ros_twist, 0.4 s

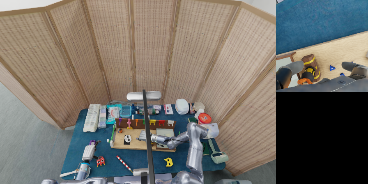R 357 -35 149, -12 -3 -99, 38 92 -7, 72, tips -16 84 134, -22 148 134, -28 81 85, -45 82 78, -63 85 73. L 293 327 190, 36 -59 -72, 92 8 39, 103, tips 0 66 143, 9 159 146, 16 84 79, 34 90 74, 51 88 66. Camera -105 22 1252, 69 -2 -73, -5 -100 -2

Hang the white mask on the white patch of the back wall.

right_twist: {linear: {x: 0.050, y: 0.100, z: -0.042}, angular: {x: 0.07, y: 0.05, z: -0.15}}
right_gripper: {position: 0.084}
right_thumb: {thumb_x: -0.001, thumb_y: -0.003, thumb_z: 0.002}
right_index: {index_x: 0.000, index_y: 0.003, index_z: 0.000}
right_middle: {middle_x: 0.000, middle_y: 0.000, middle_z: 0.000}
right_ring: {ring_x: 0.000, ring_y: 0.000, ring_z: 0.000}
right_little: {little_x: 0.000, little_y: 0.000, little_z: 0.000}
left_twist: {linear: {x: 0.000, y: 0.000, z: 0.000}, angular: {x: 0.00, y: 0.00, z: 0.00}}
left_gripper: {position: 0.103}
left_thumb: {thumb_x: 0.000, thumb_y: 0.000, thumb_z: 0.000}
left_index: {index_x: 0.000, index_y: 0.000, index_z: 0.000}
left_middle: {middle_x: 0.000, middle_y: 0.000, middle_z: 0.000}
left_ring: {ring_x: 0.000, ring_y: 0.000, ring_z: 0.000}
left_little: {little_x: 0.000, little_y: 0.000, little_z: 0.000}
